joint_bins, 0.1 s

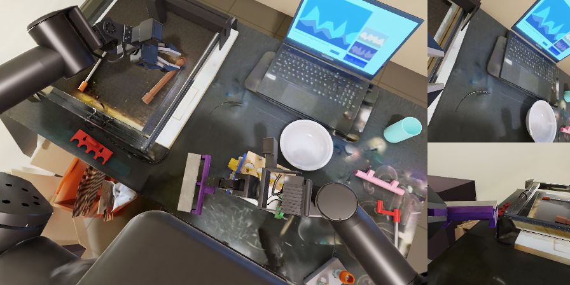R joints -41 -40 74 -101 -123 48 -6, 244 66 194, -28 86 -43, 20 -39 -90, 8. L joints -14 68 -25 -101 24 18 -43, 490 329 235, 46 -53 -71, -87 -42 -25, 32. Camera 166 16 899, 24 13 -96, 49 -87 0

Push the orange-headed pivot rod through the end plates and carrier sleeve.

128 128 128 128 128 128 128 0 147 124 148 139 140 137 140 80
